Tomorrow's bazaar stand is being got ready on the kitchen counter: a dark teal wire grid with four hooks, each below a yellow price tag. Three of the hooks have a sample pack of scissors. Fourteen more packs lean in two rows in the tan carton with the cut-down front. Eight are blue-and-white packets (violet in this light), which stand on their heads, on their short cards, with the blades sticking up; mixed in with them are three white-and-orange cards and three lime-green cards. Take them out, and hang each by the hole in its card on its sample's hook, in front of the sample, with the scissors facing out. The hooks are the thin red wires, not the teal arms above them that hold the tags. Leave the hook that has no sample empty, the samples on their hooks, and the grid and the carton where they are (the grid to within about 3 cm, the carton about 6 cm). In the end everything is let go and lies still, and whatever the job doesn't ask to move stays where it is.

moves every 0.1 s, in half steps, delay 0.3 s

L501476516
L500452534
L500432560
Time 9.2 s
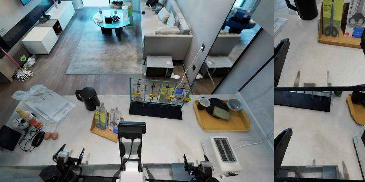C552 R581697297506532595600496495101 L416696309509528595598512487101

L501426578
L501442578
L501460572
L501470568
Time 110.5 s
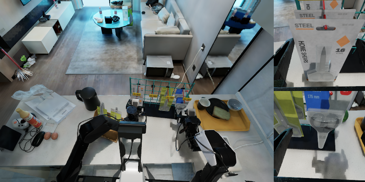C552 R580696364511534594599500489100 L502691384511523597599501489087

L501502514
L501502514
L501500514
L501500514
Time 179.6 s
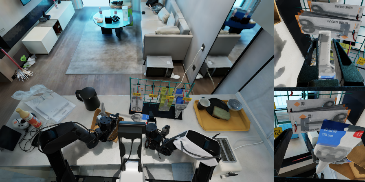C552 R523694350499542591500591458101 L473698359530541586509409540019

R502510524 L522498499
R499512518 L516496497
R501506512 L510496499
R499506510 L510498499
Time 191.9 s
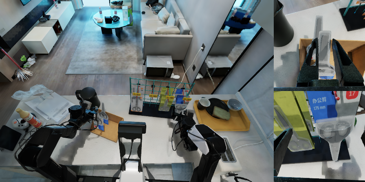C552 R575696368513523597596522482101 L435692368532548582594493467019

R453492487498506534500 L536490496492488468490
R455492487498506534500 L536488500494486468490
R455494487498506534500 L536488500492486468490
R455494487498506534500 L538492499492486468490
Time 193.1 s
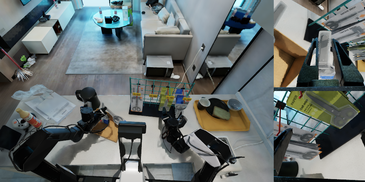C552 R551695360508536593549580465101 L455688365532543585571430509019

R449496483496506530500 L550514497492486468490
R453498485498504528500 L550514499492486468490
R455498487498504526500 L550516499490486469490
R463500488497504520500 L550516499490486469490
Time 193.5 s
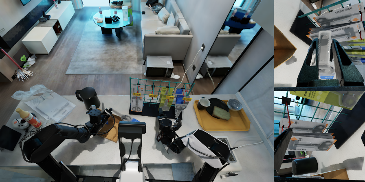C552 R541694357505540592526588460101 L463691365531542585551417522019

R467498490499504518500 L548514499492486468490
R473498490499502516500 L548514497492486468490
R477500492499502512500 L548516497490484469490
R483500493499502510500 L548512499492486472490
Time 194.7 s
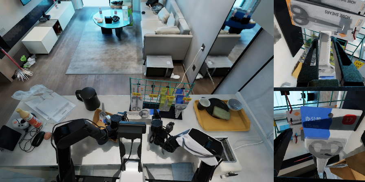C552 R530696357498542591500591458101 L486699363530541586500410543019

R499504512 L508498499
R501504514 L508500499
R501504512 L506500500
R501504512 L504498502
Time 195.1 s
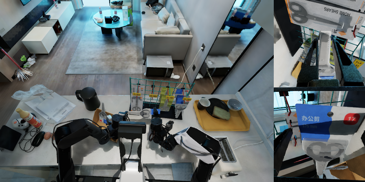C552 R530697359498542591500591458101 L487698363530541586500409543019

R501504508
R500500504
hold
hold
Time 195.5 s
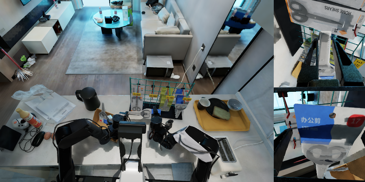C552 R530698361499542591500591458101 L488698363530541586500410543019

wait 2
R500500500500500500460
R500498500500500500460
R500500500500500500460
R500500500500500500460
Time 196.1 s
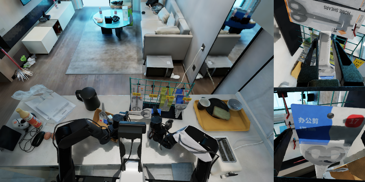C552 R530698361499542591500591458086 L488698363530540586500409543019

R500500500500500500460
R500500500500500500460
hold
hold
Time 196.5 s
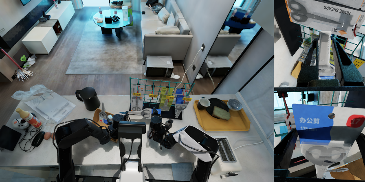C552 R530698361499542591500591458084 L488698363530541586500410543019

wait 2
L498500498500498500540
L498498496502500500540
R510498499501498490490 L479496485502502506540
R520498501503496482490 L460494475501504510540
R530496502502494476490 L448496479505510520540
R536494504504494470490 L447502492510514529525
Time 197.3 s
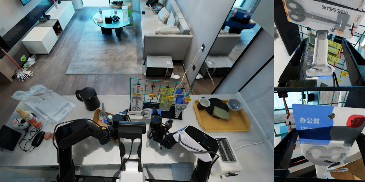C552 R530697361499542591504591458084 L487698362530540587500409542061

R540490505504494468490 L450516503510512533508
R540492503504494468490 L457520509510514533500
R540492503504494468490 L461518511512514533500
R538492503504492468490 L459518511512512533500
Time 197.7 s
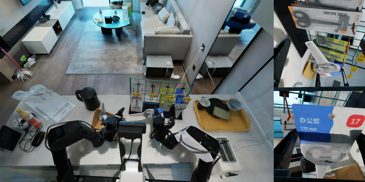C552 R536697362503540591526588460084 L479697360531539587520408535100

R538492503504492468490 L461520511510514535500
R540492503506494468490 L461522511508514536500
R540494503504494468490 L461520511510514533500
R540494503504494468490 L461520511510514533500
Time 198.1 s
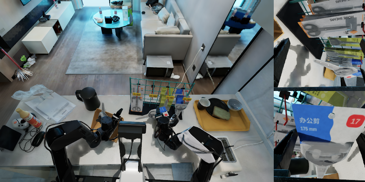C552 R543696363506537593550579465084 L473701362532539587546414522100

R540492503504494468490 L459522511510512533500
R542492503504494468490 L459522511510514533500
R544492503504492468490 L459522511510514533500
R546492503504494468490 L457526511508512536500
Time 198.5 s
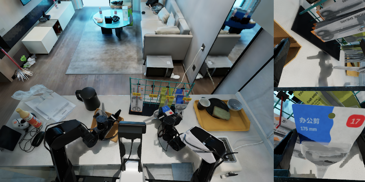C552 R550695364510533594571564470084 L466703365532538587567426508100

R548492503506494468490 L457528511508512536500
R546492505506494468490 L455526511508514534500
R550494503504494468490 L453528511508514534500
R548494503504494468490 L451528511508512536500
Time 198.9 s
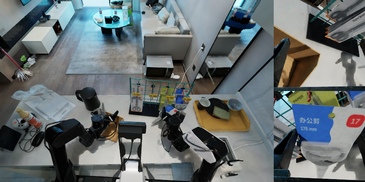C552 R558694365510528595587545477084 L460706367533538586583444493100

R550494503504494468490 L453528511508512536500
R548496505504494466490 L455528511508514534500
R550496505502496468490 L455528511508514534500
R550496505502496474490 L453528511508512534500
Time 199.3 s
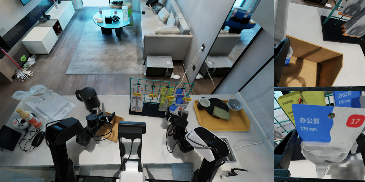C552 R566692366510523597596522484084 L452709370534539586592467479100

R549496507503498482490 L455526515508510530500
R543496509503500488490 L459522519508508526500
R528498506502502494490 L471516512503504516500
R521502509 L479512513501502508500
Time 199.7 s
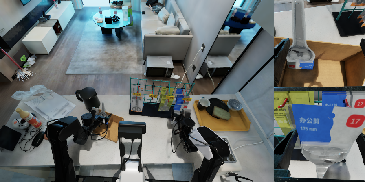C552 R575691367510519598599503489084 L444713373534539585594491466100

R515502513 L483512515
R515504513 L483514515498500504500
R511502507 L488512507
R507502508 L490510507
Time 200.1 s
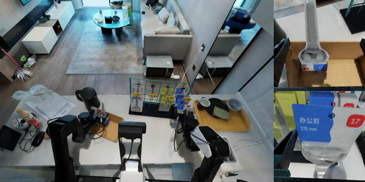C552 R579692369511519598599500489084 L441715376534539586593499463100

R505504510 L491510509
R505504512 L489510509
R505504512 L491510509
R505502512 L491510509
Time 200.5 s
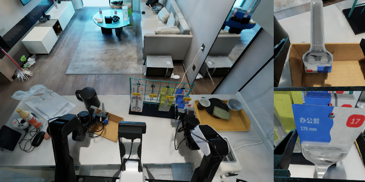C552 R580692371511519598599500489083 L439716378534539586593500463100

R503502508 L492510505
L494508500
L496506498
L496506498
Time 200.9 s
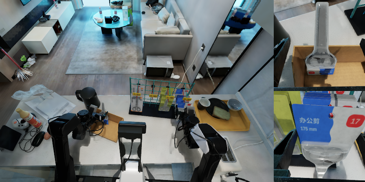C552 R581693372511519598599500489083 L438716380534539586593500463100

L496506498
L496506496
L498504498
hold
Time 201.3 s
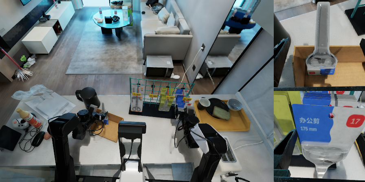C552 R581693373511518598599500489083 L438716380534539585593500463100

hold
hold
hold
L500490500498500502460
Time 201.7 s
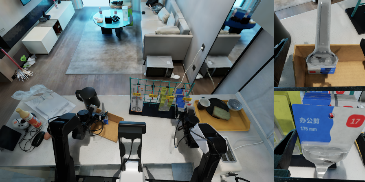C552 R581693373511518598599500489083 L438717380534540585593500463100

L502478498496500502460
L502460502498500502462
L502452504498500502481
L504458502498500502493
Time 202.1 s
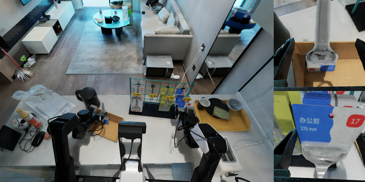C552 R581693373511518598599500489083 L438717379533544583593500463066

L504462504500500500500
L504472506498500500500
L505478508
L507486510
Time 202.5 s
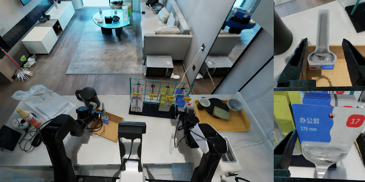C552 R581693373511518598599500489083 L438710379532546582593500463048

L507496510
L506500506
L504500502
hold
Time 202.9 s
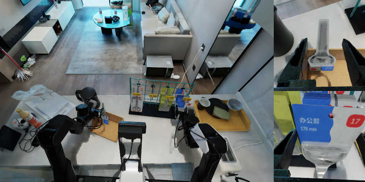C552 R581693373511518598599500489083 L438708381532547582593500463048

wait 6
R502502502 L500500502
R502504504 L502502504
R503506508 L502502506
R503508510 L503504508
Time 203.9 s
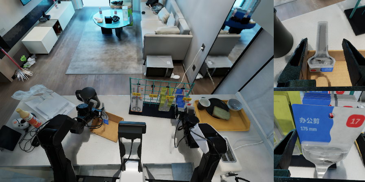C552 R581693373511519598599500488083 L438708381532547582593500463048

R503508512 L503504508
R503508514 L503504508
R501506514 L503502508
R501506514 L503502508
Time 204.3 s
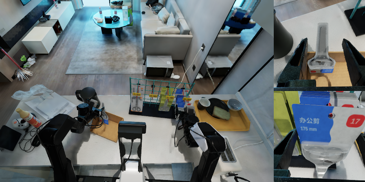C552 R582695374512519597599500488083 L439709382532547582593500463048

R501504514 L502504506
R501502516 L502506506
R501500516 L503504508
R501502514 L503504508
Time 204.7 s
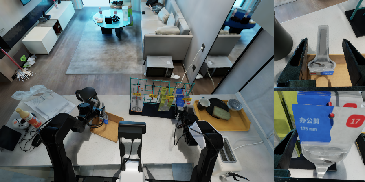C552 R582696377512519598599500488083 L439709384532547582593500463048

R501500514 L503504508
R501502516 L503504508498498498500
R501500516 L503502508
R501502516 L502502506
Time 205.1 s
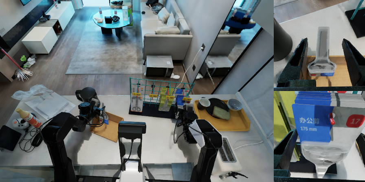C552 R582696380512518598599500488083 L440710385532547582593500463048

R501502510 L500504504
R501502508 L500504502
R501504508 L500504504
R500504506
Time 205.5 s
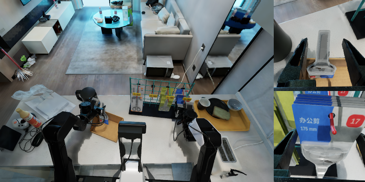C552 R583697383512518598599500488083 L440710386532547582593499464048

R500504502
R500502500
hold
hold
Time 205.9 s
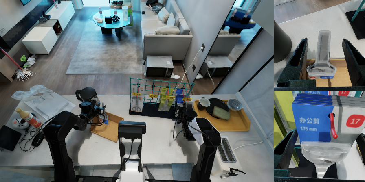C552 R583697384512518598599500488083 L440711387532547582593499464048

R498502500500500500518 L500500500500500500460
R498500500500500500518 L500500500500500500460
R498502500500500500515 L500500500500500500467
R500500500 L500500500500500500482
L500500500500500500482
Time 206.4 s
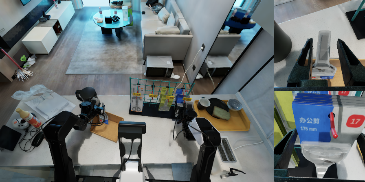C552 R583697384512518598599500488099 L440711387532547582593499464019

L500500500500500500482
hold
R496498474 L491480481
R492494446 L483462461
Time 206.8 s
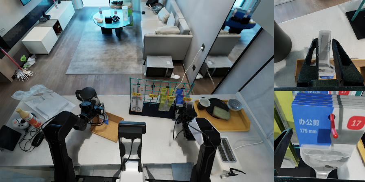C552 R583697384512518598599500488100 L440711387532547582593499464019

R484494437499502508500 L479444449
R474492442499502516500 L477432451
R470494444497502518500 L477432451
R479496463499502510500 L486456469
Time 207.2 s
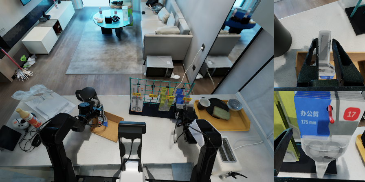C552 R582696376512519597599503487100 L438707381532549581593499464019

R479496479499502512500 L492456468502498496490
R475500486497504520500 L493452458499496492490
R471500486497504522500 L493436452501496490490
R465498486498506528500 L506442468501490480490
